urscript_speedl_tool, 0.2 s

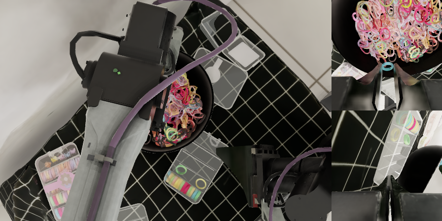R 97 777 51, -81 58 1, -58 -81 -3, 0. L -43 704 109, 4 99 15, 97 0 -26, 19. Camera 792, -1 99 17, 100 1 0

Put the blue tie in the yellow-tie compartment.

speedl(in_tool([0.000, 0.000, 0.000, 0.00, 0.00, 0.00]), a=5) # right
rq_move(255) # right
speedl(in_tool([-0.013, 0.115, -0.124, -0.01, 0.56, 0.30]), a=5) # left
rq_move(241) # left
